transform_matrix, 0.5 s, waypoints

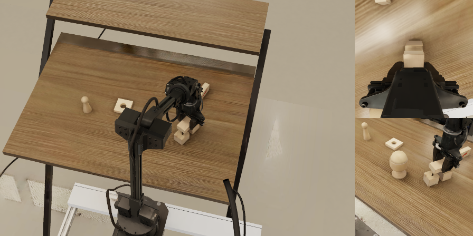R 296 -63 59, -1 0 -100, -47 -88 0, 29. Camera -420 -183 1182, 54 11 -84, 21 -98 0
matrix: 0.884 -0.468 -0.012 0.296 -0.468 -0.884 0.005 -0.063 -0.013 0.002 -1.000 0.059; gripper: 0.029

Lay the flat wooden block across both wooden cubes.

matrix: 0.875 -0.483 -0.003 0.291 -0.483 -0.875 -0.002 -0.060 -0.002 0.003 -1.000 0.047; gripper: 0.000
